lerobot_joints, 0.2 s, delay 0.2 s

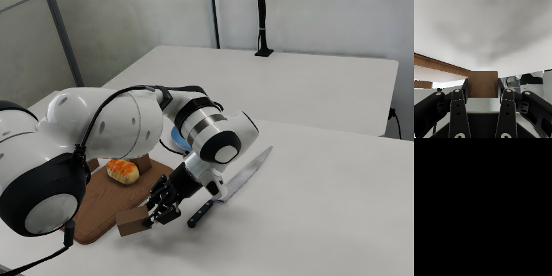R joints -45 34 29 -96 9 77 29, 447 -64 62, -59 58 -56, -70 -72 0, 46. Camera -18 -619 738, 67 49 -56, 51 -85 -12
{"j1.pos": -45.0, "j2.pos": 33.7, "j3.pos": 29.4, "j4.pos": -96.0, "j5.pos": 9.2, "j6.pos": 76.7, "j7.pos": 29.4, "grip.pos": 52}

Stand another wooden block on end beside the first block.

{"j1.pos": -38.4, "j2.pos": 28.0, "j3.pos": 31.4, "j4.pos": -84.3, "j5.pos": 13.8, "j6.pos": 68.2, "j7.pos": 44.5, "grip.pos": 6}
